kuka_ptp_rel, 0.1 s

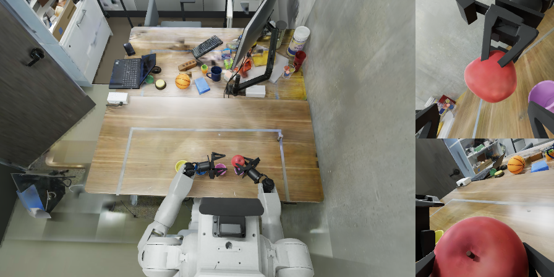R joints 20 -8 1 114 -24 -24 36, 472 -98 159, 70 71 -9, 61 -66 -44, 69. L joints -4 22 -20 -102 -16 -39 41, 457 -15 164, 22 -98 1, -63 -15 -77, 88. Camera 74 52 1414, 39 2 -92, 3 -100 -1

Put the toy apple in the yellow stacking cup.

R: PTP_REL {A1 0.02, A2 0.03, A3 0.02, A4 0.04, A5 0.02, A6 -0.05, A7 -0.06}
R: GRIP(58.6)
L: GRIP(90.0)
